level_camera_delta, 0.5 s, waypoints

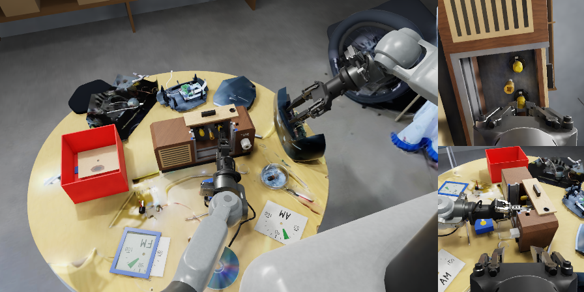R 211 666 637, -70 72 -1, -4 -3 100, 47. L 6 786 676, -8 2 100, 11 -99 3, 15. Camera 891, 0 79 62, 100 0 0

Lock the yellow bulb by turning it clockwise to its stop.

R500500500500500500499 L499498503489500538495
